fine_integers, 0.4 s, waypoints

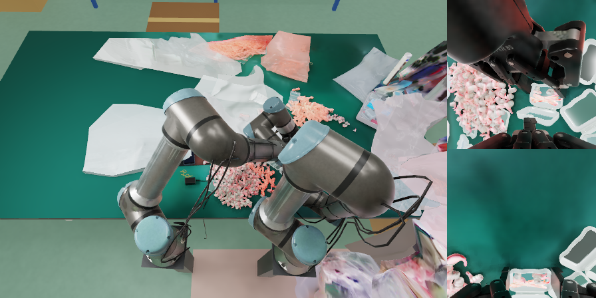R 379 -311 14, 41 -10 -91, 23 97 0, 54. L 430 -316 58, -22 -58 -79, 13 78 -61, 0. Camera -154 31 1078, 49 1 -87, 5 -100 2
37894,-31053,1435,3164,26869,-764,5354,42956,-31618,5773,-2929,-28053,9463,0

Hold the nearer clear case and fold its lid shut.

37899,-31060,1432,3170,26867,-762,4334,41355,-31256,5708,-2904,-27983,9440,12
